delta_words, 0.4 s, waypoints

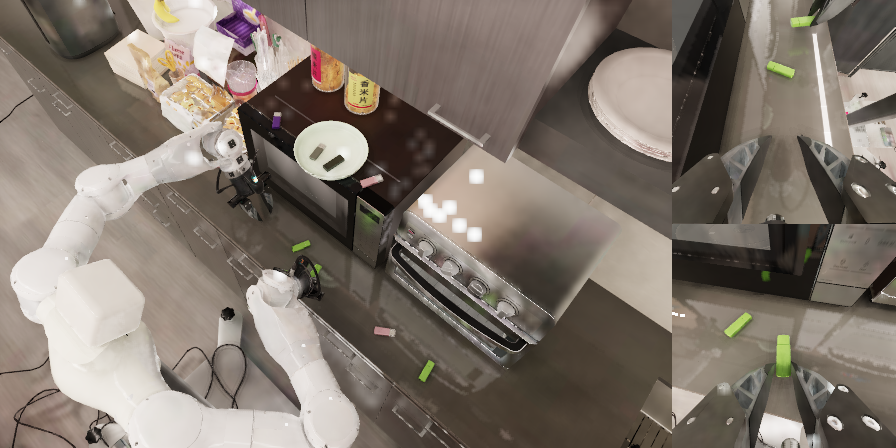R -65 1200 542, 30 79 53, 87 0 -50, 17. L -206 1201 744, 37 87 -34, -67 -1 -74, 33. Camera 1242, 0 86 51, 100 0 0

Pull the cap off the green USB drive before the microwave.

R left 28 up 10 away 54 ccw 26 close 17 L away 1 tipaway 0 close 1
